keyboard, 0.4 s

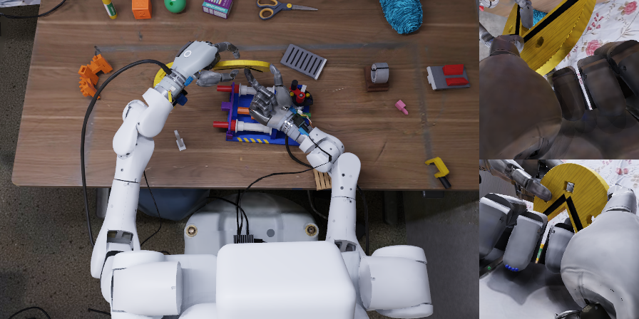R 55 1051 568, -34 -82 45, 87 -45 -17, 58, tips -64 -135 232, -63 -205 232, -25 -142 130, -7 -151 124, 12 -154 121. L -9 1030 574, 70 68 23, 3 -35 94, 27, tips -53 147 226, -53 182 227, -20 146 129, -1 148 123, 18 153 118. Camera 1279, 0 96 29, 100 0 0

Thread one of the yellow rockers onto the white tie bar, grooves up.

R> x43 L> a29 r29 s10 z3
